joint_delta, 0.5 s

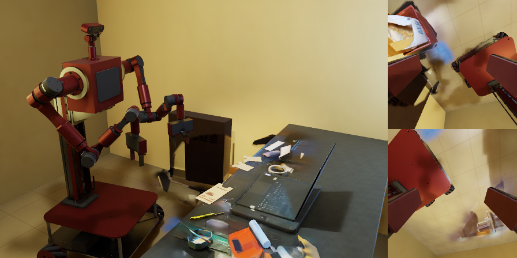R joints 125 -102 -106 -98 0 135 -37, 364 -148 56, 0 0 -100, 84 -54 0, 92. L joints -113 -111 126 -93 3 124 -4, 499 165 57, 0 1 -100, -57 -82 -1, 92. Torso joints 545. Base. Camera 1242 -1649 867, -32 88 -34, 94 34 0

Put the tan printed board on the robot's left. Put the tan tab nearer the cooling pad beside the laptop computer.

R500500500500500500500499 B523489506
